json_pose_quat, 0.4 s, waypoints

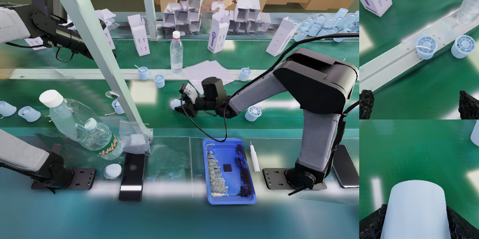R 315 3 30, 30 83 -47, 94 -34 -1, 50. L 432 289 211, 56 -39 -73, -57 -82 0, 80. Camera -84 3 556, 52 0 -85, 0 -100 0
{"right": {"position": [0.315, 0.003, 0.030], "rotation": [0.297, -0.705, -0.490, -0.418], "gripper": 0.050}, "left": {"position": [0.432, 0.289, 0.211], "rotation": [0.112, 0.888, -0.276, 0.352], "gripper": 0.080}}

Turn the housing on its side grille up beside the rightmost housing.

{"right": {"position": [0.284, -0.064, 0.027], "rotation": [0.205, -0.793, -0.514, -0.255], "gripper": 0.007}, "left": {"position": [0.464, 0.266, 0.202], "rotation": [0.151, 0.837, -0.351, 0.391]}}
